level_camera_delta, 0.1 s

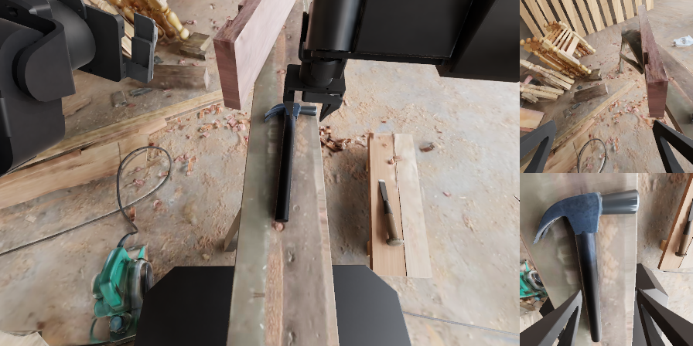R 97 358 346, 0 100 -2, 99 0 -12, 58. L -189 158 315, 3 32 95, 94 30 -14, 99. Base. Camera 442, 0 87 50, 100 0 0

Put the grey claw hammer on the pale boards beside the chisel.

R489505503500500500496 L500500500500500500500 B500500500
